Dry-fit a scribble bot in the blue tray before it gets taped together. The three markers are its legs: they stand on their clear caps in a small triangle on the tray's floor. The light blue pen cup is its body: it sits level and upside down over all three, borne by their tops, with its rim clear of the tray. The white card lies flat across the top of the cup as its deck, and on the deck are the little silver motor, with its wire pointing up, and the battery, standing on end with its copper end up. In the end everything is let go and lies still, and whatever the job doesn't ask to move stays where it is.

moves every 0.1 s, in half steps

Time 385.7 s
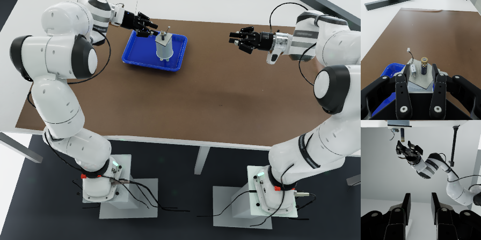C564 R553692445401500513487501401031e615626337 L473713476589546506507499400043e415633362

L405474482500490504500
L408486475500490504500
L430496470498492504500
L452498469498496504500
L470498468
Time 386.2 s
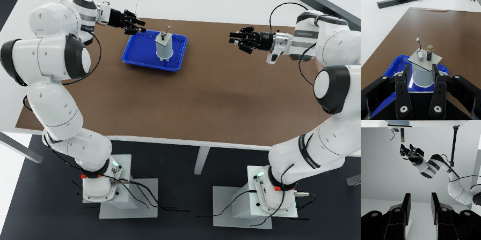C564 R553692445401500513487501401031e615626337 L460711477588546512514499401043e412632359

L478498469
L482498471
L482498471500500504500
L484498471
L486498471
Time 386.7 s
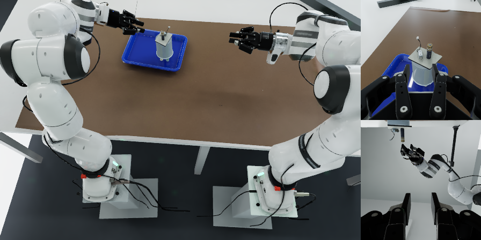C564 R553692445401500513487501401031e615626337 L459711477588546512514499401043e411631359

L488498473
L488496473
L491496477
L493496482
L499500490
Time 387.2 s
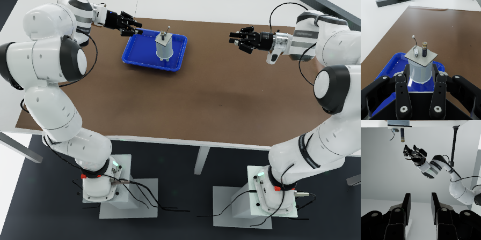C564 R553692445401500513487501401031e615626337 L457710473588547512514499401043e410630356

L502504500
L506506504
L504506508
L502504508
L498502506
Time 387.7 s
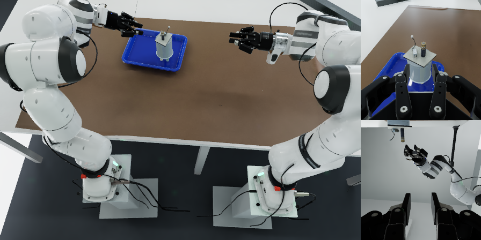C564 R553692445401500513487501401031e615626337 L457710472587547512514500401043e410630354

L498502506
L498502506
L500502506
L500502506
L500502506
L500502506
L500502506
L500502506
L500502506
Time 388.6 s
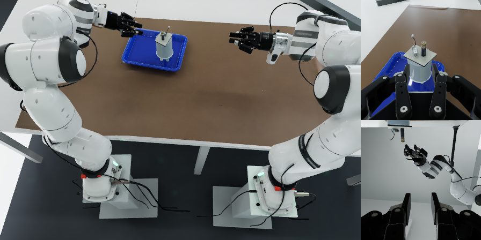C564 R553692445401500513487501401031e615626337 L457711473587547512514499401043e410630355

L500500506
L500498504
hold
hold
hold
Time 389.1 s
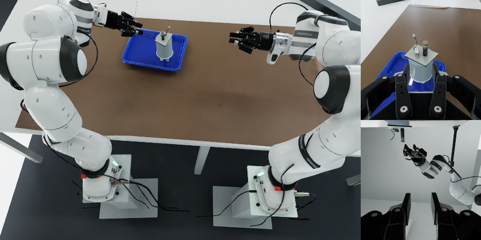C564 R553692445401500513487501401031e615626337 L457711474587548512514500401043e410630355

hold
hold
hold
hold
hold
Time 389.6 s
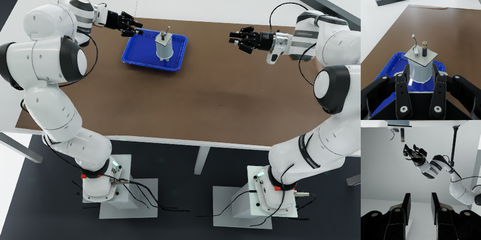C564 R553692445401500513487501401031e615626337 L457711473587547512514499401043e410630355

hold
hold
hold
hold
hold
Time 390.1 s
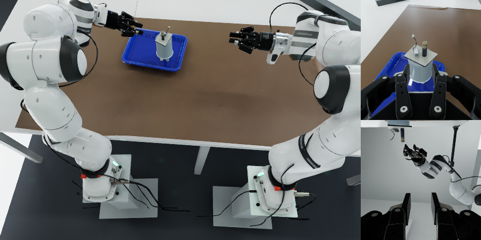C564 R553692445401500513487501401031e615626337 L457711473587547512514499401043e410630355

done
